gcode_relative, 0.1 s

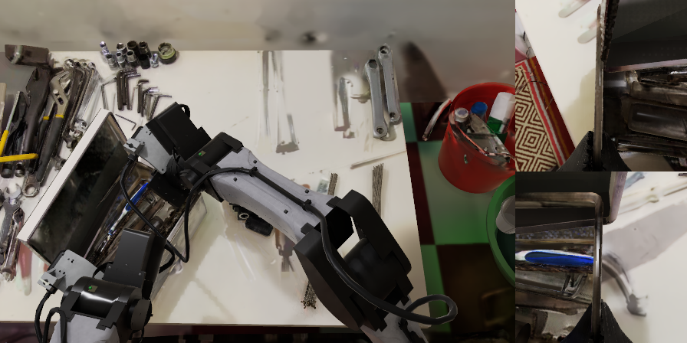R 393 202 64, 27 53 -81, 88 -47 -1, 2. L 180 290 72, 28 53 -80, 88 -47 -1, 6. Camera -6 11 855, 46 2 -89, 0 -100 -3

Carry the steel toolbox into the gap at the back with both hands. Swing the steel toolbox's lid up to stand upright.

T1 G91 G1 X2.5 Y0.5 Z1.8 A0.6 B-0.4 C0.0 S0.0
T2 G91 G1 X2.2 Y1.0 Z3.9 A0.6 B-0.6 C0.0 S0.0
